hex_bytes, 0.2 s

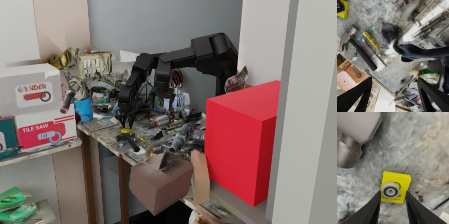R -218 711 1727, -1 100 0, -94 -1 35, 38. L -32 543 1548, -7 99 11, 99 8 -14, 71. Camera 740, 0 34 94, 100 0 0

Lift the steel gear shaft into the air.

7FE7FD7667FF8078029C58008008008008008004B2
